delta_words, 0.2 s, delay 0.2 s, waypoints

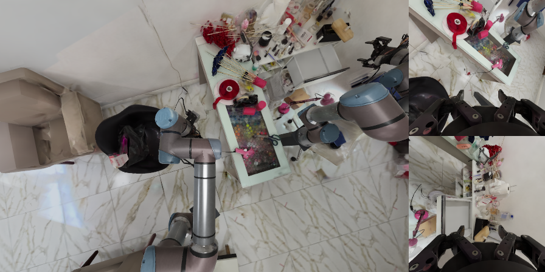R 952 815 601, -22 68 70, -21 -73 65, 87. L -36 784 78, 32 94 -13, 73 -33 -59, 88. Camera 1114, 0 99 10, 100 0 0

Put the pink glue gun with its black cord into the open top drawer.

R right 1 up 1 tipaway 0 open 1 L left 122 up 116 near 63 tipnear 6 ccw 28 tipright 8 close 1
